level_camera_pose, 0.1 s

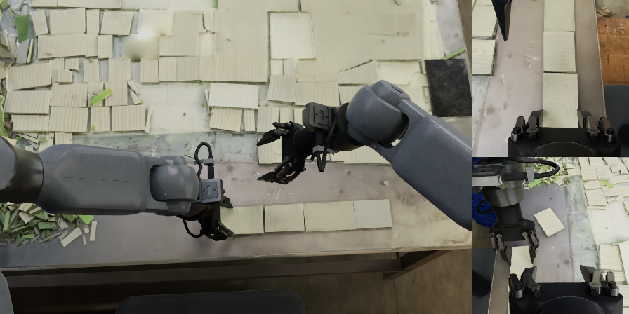R 48 1110 363, -57 82 0, 0 0 100, 71. L -11 1236 274, 38 93 2, 5 0 -100, 56. Camera 1251, 0 95 32, 100 0 0
R512777341443582500500500600071 L497809318538593502505500400056

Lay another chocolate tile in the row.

R512777341443582500500500600072 L498809319538593502505500400044
